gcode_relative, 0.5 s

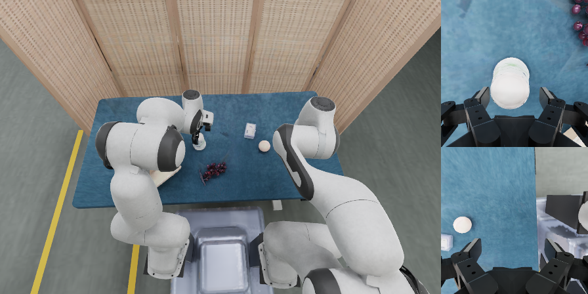R 330 -246 303, -1 0 -100, -100 -3 1, 85. L 509 176 97, -1 0 -100, -100 0 1, 67. Camera -113 27 1138, 48 2 -88, 7 -100 2

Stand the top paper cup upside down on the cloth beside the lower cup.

T2 G91 G1 X-0.3 Y0.0 Z-12.4 A0.1 B0.1 C0.0 S57.0
